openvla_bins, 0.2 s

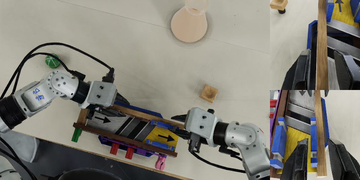R 90 78 781, -81 -12 57, 30 -92 23, 21. L -27 44 816, 81 38 45, -28 92 -26, 25. Camera 918, 0 -25 -97

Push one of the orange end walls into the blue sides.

127 128 129 128 127 128 65 102 117 120 130 100 126 80
